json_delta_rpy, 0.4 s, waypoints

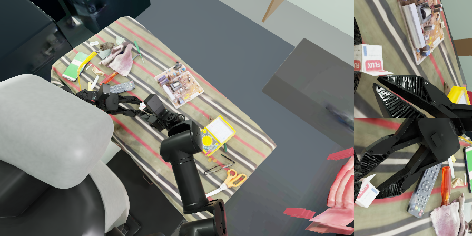R 336 149 50, 0 76 -65, 100 0 0, 7. L 350 184 12, 62 -61 -50, -71 -71 -2, 31. Camera 151 -199 946, 27 23 -94, 65 -76 0

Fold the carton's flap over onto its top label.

{"right": {"position": {"x": 9.5, "y": 9.8, "z": 4.4}, "rotation": {"roll": 0.1, "pitch": 0.2, "yaw": -0.2}}, "left": {"position": {"x": -0.1, "y": -0.1, "z": 0.0}, "grip": 0.31}}
